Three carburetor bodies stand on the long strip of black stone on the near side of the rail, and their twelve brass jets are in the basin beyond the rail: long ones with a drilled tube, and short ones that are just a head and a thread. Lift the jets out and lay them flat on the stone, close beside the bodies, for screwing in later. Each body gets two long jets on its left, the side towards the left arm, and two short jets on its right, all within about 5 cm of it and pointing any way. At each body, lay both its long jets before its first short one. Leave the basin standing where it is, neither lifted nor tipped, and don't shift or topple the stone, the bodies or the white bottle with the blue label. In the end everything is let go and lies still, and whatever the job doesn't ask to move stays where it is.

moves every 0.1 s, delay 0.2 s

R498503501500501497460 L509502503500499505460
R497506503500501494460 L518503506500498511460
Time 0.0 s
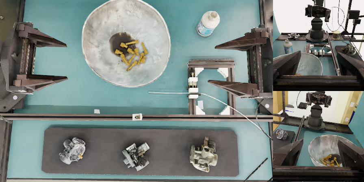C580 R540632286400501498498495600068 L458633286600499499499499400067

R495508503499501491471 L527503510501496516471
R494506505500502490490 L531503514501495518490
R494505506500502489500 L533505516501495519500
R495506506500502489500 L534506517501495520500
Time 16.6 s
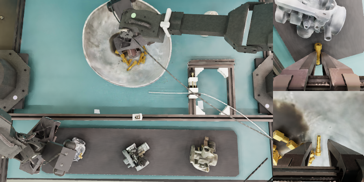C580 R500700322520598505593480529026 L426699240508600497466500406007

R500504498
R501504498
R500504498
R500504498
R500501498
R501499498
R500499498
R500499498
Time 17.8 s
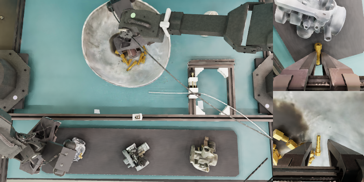C580 R501700322520598504593479529026 L426699239508600497465500406007

R500500499500500500488
R500500500500500500495
hold
R500500500500500500496
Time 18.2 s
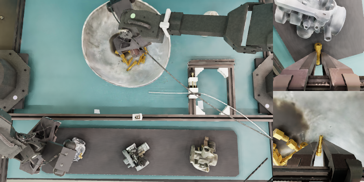C580 R500700322521598504593479530006 L426699239508600497465500406007

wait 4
L500500500500500500514
L500500500500500500508
L500500501500500500505
L501500502
L500501502
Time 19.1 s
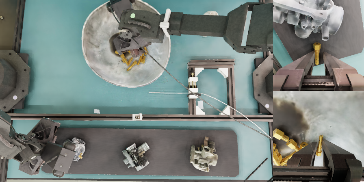C580 R500700322521598504593479530006 L426699239509600497465500406015

L500500502
R500485498 L501487503
R501470497 L502474504
R505452487499495502496 L510459511499495501500
R509438477499491504496 L520450516498491500500
R511440472499491505496 L522459519498489500507
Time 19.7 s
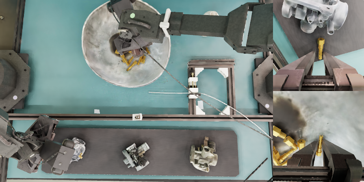C580 R502697321523597504592477530006 L426695241507600499466501406015

R514451473499491503496 L519471518498491500507
R515458477499492502496 L516479515498492500500
R511470486500495502496 L512484508498495499500
R513476483499493503496 L512484512498494499500
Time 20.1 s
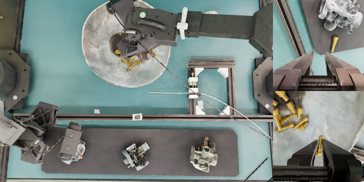C580 R505680312520598505589480541006 L431683249505600500478501402021

R517477477499490503496 L514481518498491500500
R513480479499491503496 L513483516498492499500
R513486476498491502496 L512480519498491499500
R516493475498490502496 L511475522498489499500
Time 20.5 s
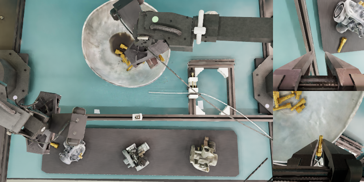C580 R510672305518598505585482549006 L434680255503600500488500401021

R513494480499491502496 L510478520498490500500
R514495476498489503496 L510483523498489500500
R517496472498488503496 L510487525498488500500
R518498467498486503496 L513490530498485500500
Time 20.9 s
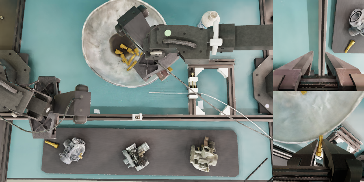C580 R514670298516598506580483558006 L437675262502600500500500400021

R518499463497484502496 L516492532498484500500
R516501463497484502496 L521493530498484500500
R515502464497485502496 L525494527498484500500
R512502463497485502496 L528495524498484500500
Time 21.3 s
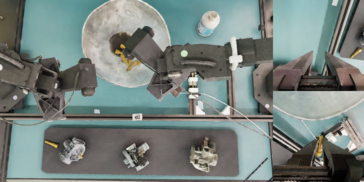C580 R521670285513599505567487573006 L441673273500600499520499402021

R510503462497484501496 L531495522498483500500
R508502461496484501496 L534495520498483500500
R506503460496485501496 L536495519498483500500
R504502461497485501496 L537495517498484500500
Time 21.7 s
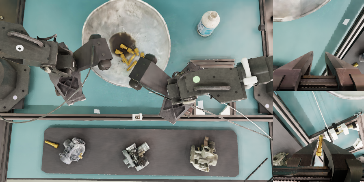C580 R525672272511599504552491585006 L450673282498600497540498408021

R502503461497485501496 L538494516498484499500
R499504461497486501496 L538496515498484499500
R495505460497486501496 L538499514498485499500
R493505459497486500496 L537505513498486499500
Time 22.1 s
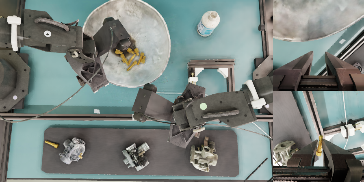C580 R528672258510600503535494593006 L462673288496600495558498419021

R492506459497486500496 L536509512498487498500
R493505459497487499496 L534511512498488498500
R493505459497488499496 L535512512498489498500
R495503473498492500496 L524505508499493498500
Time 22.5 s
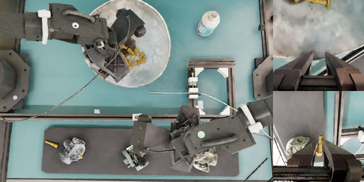C580 R526674244509600501519497598006 L473678292495600492571498430021

R497508478498494500496 L522505507499494497500
R497511480498495500496 L522505507499494497500
R496513480498495500496 L522506508499494497500
R498513484498496500496 L517505505500496497500
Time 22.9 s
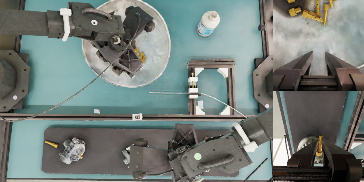C580 R526676235510599500508499600006 L481683295495599490578498437021

R497513491 L512504503500498497500
R497512495 L509502501500499496500
R498512498 L509500500500499496500
R500512499 L507500500
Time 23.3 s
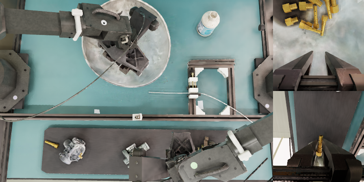C580 R525680230510599499504501600006 L484688297496599490580497440021

R501512499 L505501500
R502511499 L504502500
R502511499 L503502500
R502508499 L503499500
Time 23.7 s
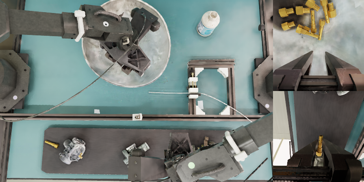C580 R525683230509600499505501600006 L486690297498599490581496441021

R501506499 L503497500
R501504499 L502495500
R502504499 L503495500
R501503499 L503494500
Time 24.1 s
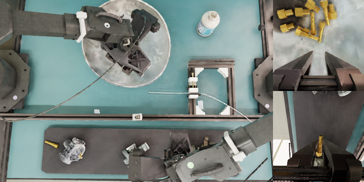C580 R525685230510600499505501600006 L486692297497599490581496441021

R501503499 L502494500
R501502499 L502495500
L503494500
L502495500
L502495500
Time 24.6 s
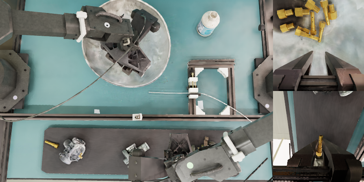C580 R525686230510599498504501600006 L486692297498599490581496441021

L502495500
L501497500
L501498500
hold
hold
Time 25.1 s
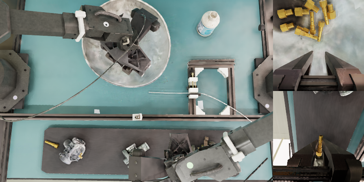C580 R525686230510599499504501600006 L486691297499599490581495441021

hold
L501500501501492500500
R500501500 L501500503501485500500
L500501503502480500500
R501502501 L499503503503479501500
R500502500 L497505504503479501500
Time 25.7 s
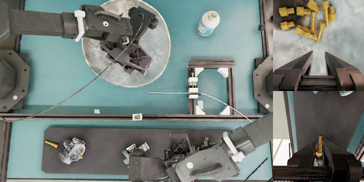C580 R525686230510599499504501600006 L488690298500600490587495451021

R500503500501499501496 L497505503503480501500
R501504500 L496505503502480501500
R501505500 L496506502502481502500
R501505500 L496507502502480502500
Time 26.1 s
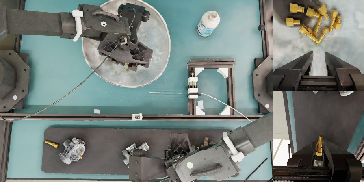C580 R525687230510600499504501600006 L489690299503600493597496476021

R500504501 L496508502502480503500
R500505500 L495508502502480503500
R500506500 L496508501502480503500
R500506500 L496509501502481503500
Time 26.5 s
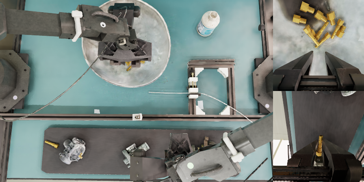C580 R526688230510600499504501600006 L490691301503600496600497501021

R501506500 L495510500502481503500
R501506500 L492512500502481504500
R501506500 L489513500502480505500
R500508500 L492515499501488504500
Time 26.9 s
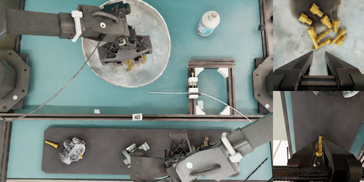C580 R526690230510600499504501600006 L491692304503600498596497527021

R500509500 L495516498501496503500
R501510500 L497517497500499503500
R500509500 L496518496500500504500
R501507500 L496517496500500504500
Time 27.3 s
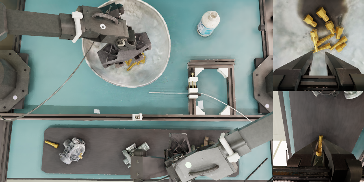C580 R526693230509600499504500600006 L491693305503600500591497540021

R500507500 L497515496
R500507500 L497515497
R500505500 L497513497
R501503500 L496511496
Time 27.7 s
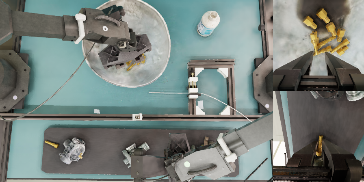C580 R526695230509600499504500600006 L491696305502600500591498540021

R500502500 L496510496
L495510496
L495510496
L495510497
L496507497
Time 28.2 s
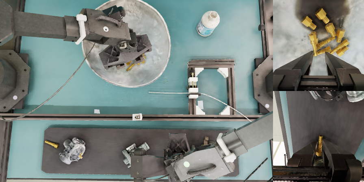C580 R526696230509600499504500600006 L491697305502600500591498540021

L497505498
L498502499
hold
hold
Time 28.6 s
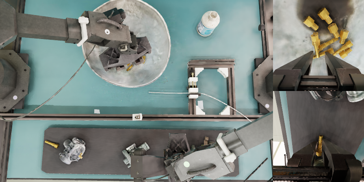C580 R526696230509600499504500600006 L491699304500600500592500540021

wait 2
L499500500500500500479
L500500500500500500479
L500500500500500500491
hold
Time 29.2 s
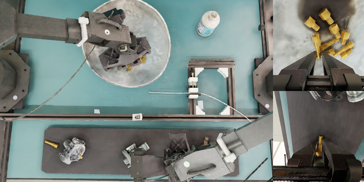C580 R526696230509600499504500600006 L490699304500600500592500540008

hold
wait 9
R501502501500500499514
R501502501500500499508
hold
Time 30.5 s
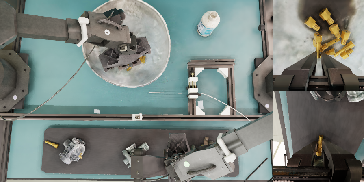C580 R526696230509600499504500600007 L490699304500600500592500540005

hold
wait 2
R500490501 L499485498500501500496
R499481501 L497470496500502500496
R494469509499498501500 L489454486500510499496
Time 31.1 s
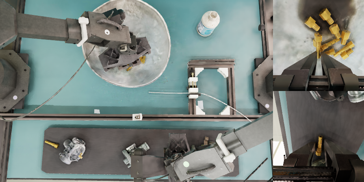C580 R526697230510599499503500600014 L490699304499600500592501540005

R486458516498496504500 L483446476500518498496
R480455526498494505506 L476448471500522498496
R477457533497493506506 L471453471500523499496
R478460534497492505500 L471464475500522500496
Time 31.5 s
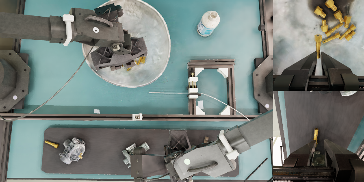C580 R526690233512599501498499600014 L486685298499600500596501528005

R480461533498493505500 L473474478500521500496
R485469523498495505500 L480485485500515500496
R486470523498494505500 L479493485500516500496
R486468526498493505500 L475497483500519500496
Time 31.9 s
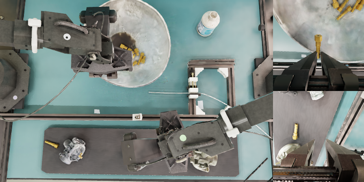C580 R521681245510599500488501599019 L476673288500600500600500502005

R485470528498492505500 L473499481500522500496
R484475529497493505500 L472500480500523500496
R485482528497493505500 L472502481500524500496
R486485528497493505500 L472504481500523500496
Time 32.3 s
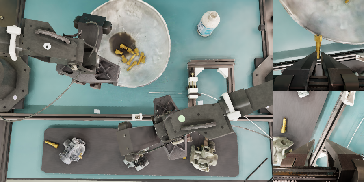C580 R517674254508600499477503597019 L466671282500600500598500478005

R486486528497493506500 L473505481500523500496
R486488527497493506500 L473506482500523500496
R486489527498493505500 L473506483500523501496
R485489528498493505500 L474507483500523501496
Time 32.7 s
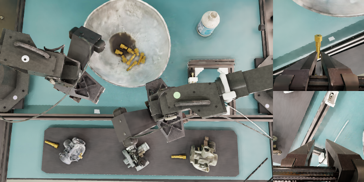C580 R514673263506600497466505594019 L456672275501600500587499451005

R484490527497492505500 L473507483500523501496
R482491527497492504500 L473508482500523500496
R481493526498493504500 L473507482500523500496
R481495526498493503500 L474507482501524501496
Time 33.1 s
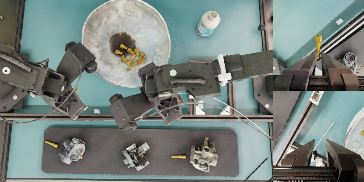C580 R510672273504600496455506589019 L445673269501600500570499429005

R481496524498493503500 L474508481501524501496
R479495524498493503500 L475508481501524501496
R478496524497493503500 L475508480500523501496
R478497524497493503500 L476508479500523501496
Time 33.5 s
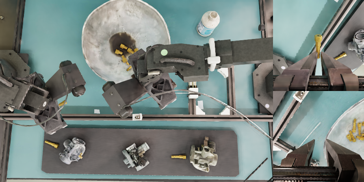C580 R505671282502600494446506584019 L435675262502600500547499412005

R479502523498494503500 L478509476500523501496
R479504521498495503500 L479509474501524501496
R480509519498495502500 L484509470501524501496
R480511518498495502500 L487510469501524501496
